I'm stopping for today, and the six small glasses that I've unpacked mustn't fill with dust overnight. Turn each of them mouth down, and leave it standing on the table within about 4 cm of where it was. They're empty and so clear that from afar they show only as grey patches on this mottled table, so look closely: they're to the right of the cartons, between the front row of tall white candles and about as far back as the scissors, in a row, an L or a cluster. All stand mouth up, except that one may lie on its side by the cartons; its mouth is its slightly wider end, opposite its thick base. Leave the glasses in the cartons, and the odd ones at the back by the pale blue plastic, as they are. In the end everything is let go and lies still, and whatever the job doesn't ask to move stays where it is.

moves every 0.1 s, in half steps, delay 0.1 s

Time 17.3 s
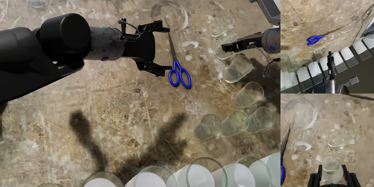C565 R605703374481590538590501543044e609626271 L550665345582550530490462592070e438606277

Re494508501
Re494508501
R492504499
R496502500
hold
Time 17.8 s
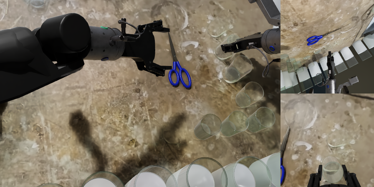C565 R605704374481590538590501543044e608627271 L550665345582550530490462592070e438606277

hold
hold
hold
hold
hold
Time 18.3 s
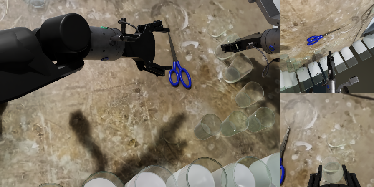C565 R605704374481590538590501543044e608627271 L550665345582550530490462592070e438606277

R500500500500500498521
R500500500500500498521
R500474500500498500518
R502448500
R513434465
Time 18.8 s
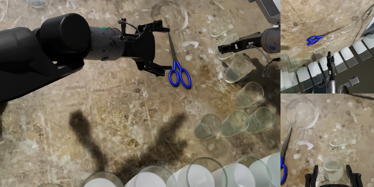C565 R605700374481591537590501544064e611625268 L550665345582550530490462592070e438606277

R519434425502496498500
R530470410498494496500
R526500418498494496500
R515510451
R510508479
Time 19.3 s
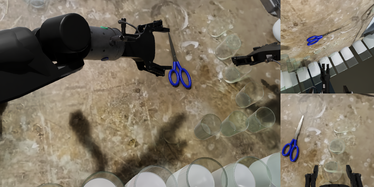C565 R608692358480591537589501546064e622620255 L550665345582550530490462592070e438606277

hold
hold
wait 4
R502518500
R506536503
R504550498
